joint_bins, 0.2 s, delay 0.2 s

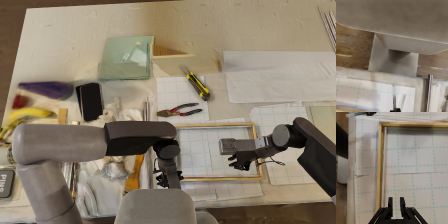R joints 17 108 -14 -126 49 25 68, 269 -232 88, 1 42 -91, 100 -3 0, 13. L joints -129 12 121 -113 -47 -7 -62, 206 -19 49, -26 -4 -96, -19 98 1, 5. Camera 8 -13 1038, 44 -1 -90, -5 -100 -1

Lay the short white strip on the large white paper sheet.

128 128 128 128 128 128 128 48 128 128 128 128 129 127 128 0
